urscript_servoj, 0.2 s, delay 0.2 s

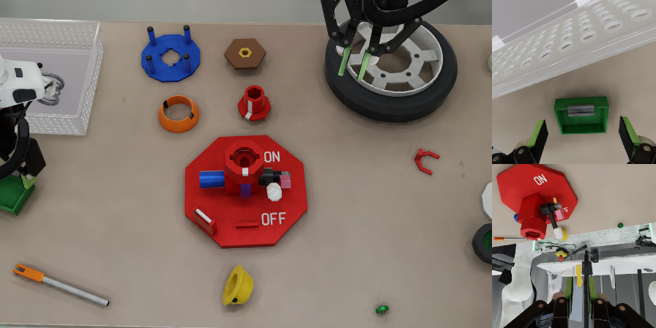R joints 7 26 13 -75 25 64 44, 459 -137 252, -68 24 -70, -33 -94 0, 17. L joints 26 -4 -29 -140 3 122 18, 400 399 33, -25 8 -96, -34 -94 1, 82. Camera -13 -8 861, 47 2 -88, 2 -100 -1
servoj([0.1174, 0.4469, 0.2199, -1.3061, 0.4297, 1.1192, 0.7707]) # right
rq_move(202) # right
servoj([0.4575, -0.0733, -0.5074, -2.4487, 0.0450, 2.1324, 0.3076]) # left
rq_move(2) # left

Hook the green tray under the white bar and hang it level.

rq_move(201) # right
servoj([0.4583, -0.0392, -0.5047, -2.4795, 0.0673, 2.1953, 0.2905]) # left
rq_move(1) # left
